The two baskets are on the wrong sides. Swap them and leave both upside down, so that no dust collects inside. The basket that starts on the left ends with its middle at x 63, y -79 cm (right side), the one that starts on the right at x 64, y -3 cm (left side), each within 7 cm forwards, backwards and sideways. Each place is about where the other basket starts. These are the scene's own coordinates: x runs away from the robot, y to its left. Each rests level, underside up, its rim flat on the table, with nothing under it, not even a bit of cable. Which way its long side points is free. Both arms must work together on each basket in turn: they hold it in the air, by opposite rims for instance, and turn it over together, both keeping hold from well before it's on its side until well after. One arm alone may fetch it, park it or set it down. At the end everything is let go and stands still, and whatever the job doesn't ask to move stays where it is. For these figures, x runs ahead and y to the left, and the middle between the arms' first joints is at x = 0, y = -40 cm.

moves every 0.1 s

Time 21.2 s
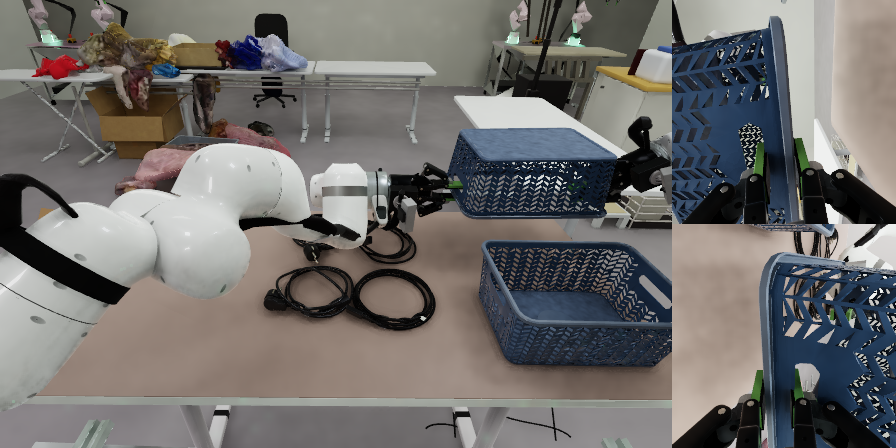C534 R636602439414550501450414501024e634550339 L571600440600500498500600500029e443568345

L494500502499500500509
L491501500
R497500502 L485500497
R498500502 L480500497
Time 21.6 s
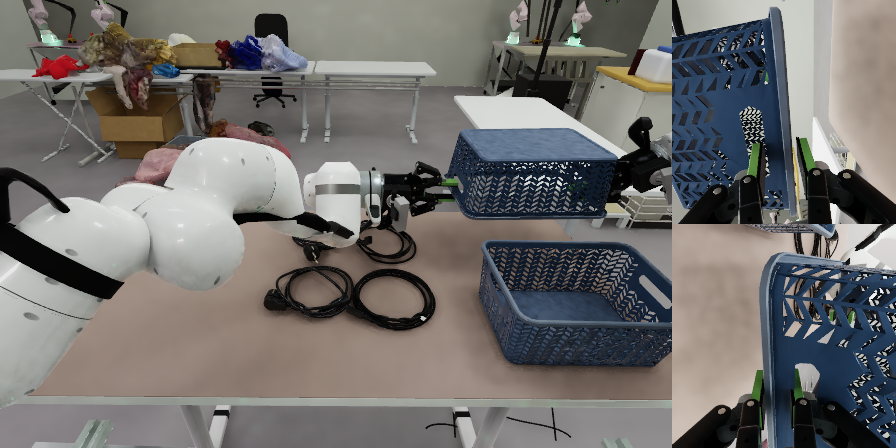C534 R636602439414550501450414501024e634551339 L567600441600500498500600499035e441564346

R500507502 L475499491
R500513501 L474499485
R500527501500500498490 L480500469500500501500
R500536500500500496490 L486501458500500503500
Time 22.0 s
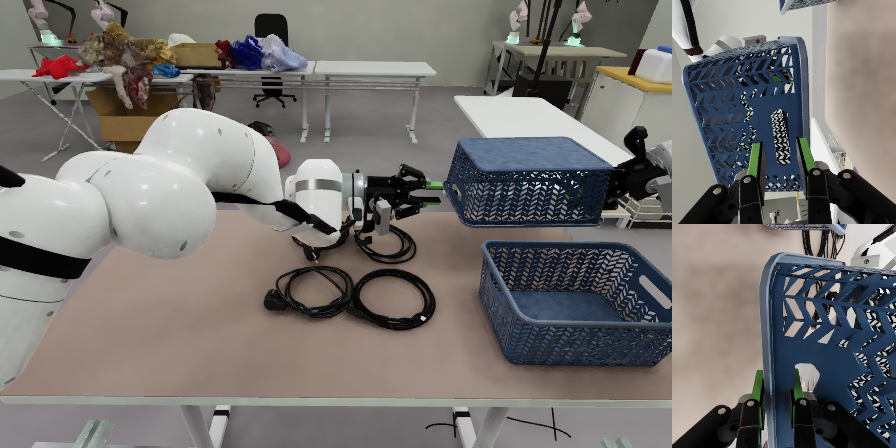C534 R636610439414552501448414502024e634552340 L557600434600502498498600500035e434551343

R499541500500500495490 L493503446500500505500
R499541500500500495490 L495503444500499506500
R501536500501500496490 L498504441500499506500
R500532500 L499505441501499506500
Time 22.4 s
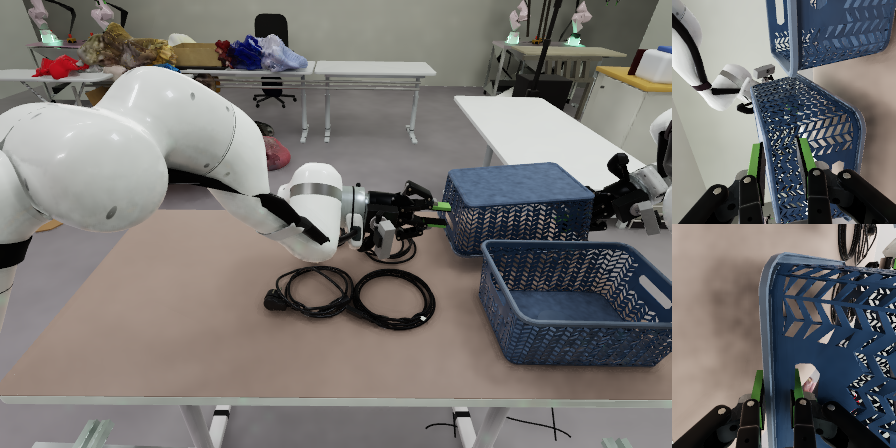C534 R636626439418557502443418502024e632553342 L556601411599510498490599500035e430534331

R501525499 L502506441501500506500
R501522500 L503506442500500507500
R500515501 L505506445500499507500
R499510501 L506506448500499507500
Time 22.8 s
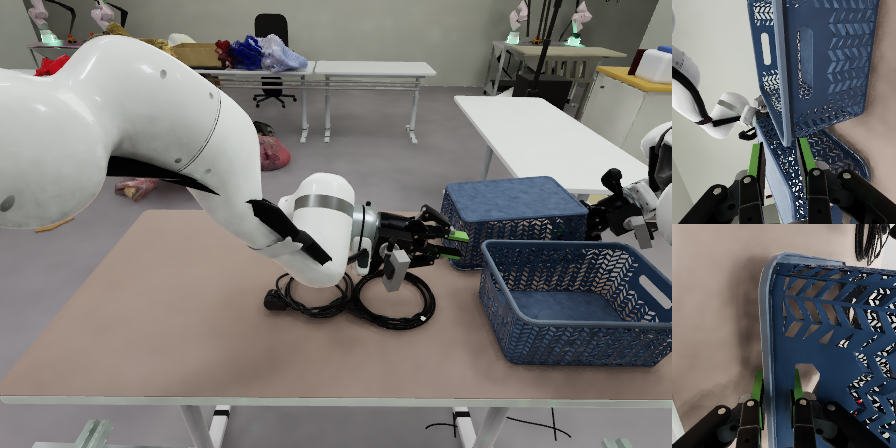C534 R636634439418557502443418501024e632556343 L558603387598520498480598500035e428524319

R500504501 L508508457500499505500
R501503501 L509509465500500505500
R501502501 L509508480
R501502501 L509506487
